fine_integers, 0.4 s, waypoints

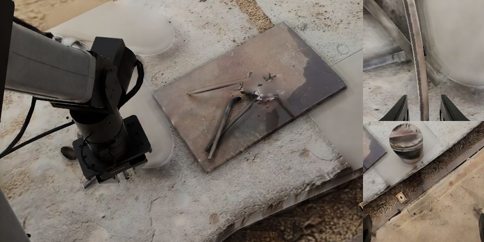R 274 -275 395, 44 -1 -90, -2 -100 1, 98. L 245 221 34, -6 1 -100, 57 -82 -4, 30. Camera -1 -3 701, 45 19 -87, 17 -98 -13
27384,-27548,39495,30519,-222,7022,9819,24472,22107,3365,-29695,-9339,813,3045

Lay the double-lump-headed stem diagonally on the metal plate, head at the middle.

27388,-27538,39509,30519,-219,7031,9820,23820,22058,3125,-29654,-9527,1110,3034
